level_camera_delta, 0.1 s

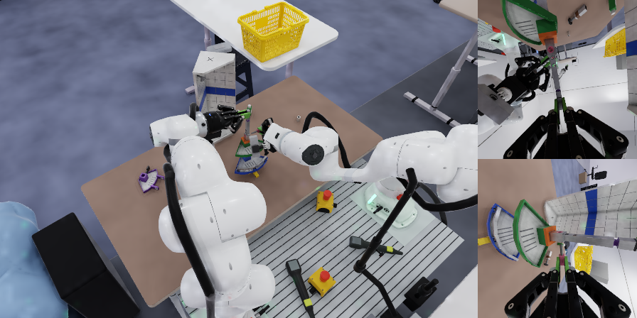R 89 967 923, -42 49 76, -23 -87 44, 12. L 21 853 893, 86 17 47, -48 -3 88, 12. Camera 1171, 0 78 63, 100 0 0

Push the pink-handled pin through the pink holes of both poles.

R498501498500499500488 L500500500500500500488
